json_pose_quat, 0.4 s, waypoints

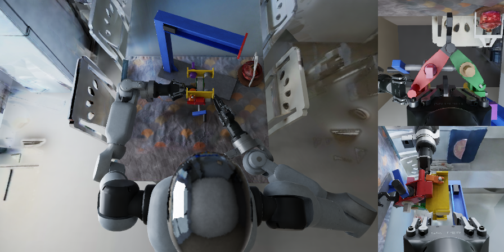R 409 -63 293, 87 50 0, 0 0 100, 43. L 475 7 242, 0 -100 4, 100 0 0, 10. Camera -8 28 1217, 31 1 -95, 2 -100 -1
{"right": {"position": [0.409, -0.063, 0.293], "rotation": [0.354, 0.355, 0.613, 0.611], "gripper": 0.043}, "left": {"position": [0.475, 0.007, 0.242], "rotation": [0.510, 0.490, 0.488, -0.511], "gripper": 0.010}}

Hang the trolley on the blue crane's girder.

{"right": {"position": [0.417, -0.059, 0.293], "rotation": [0.354, 0.354, 0.613, 0.612], "gripper": 0.044}, "left": {"gripper": 0.000}}
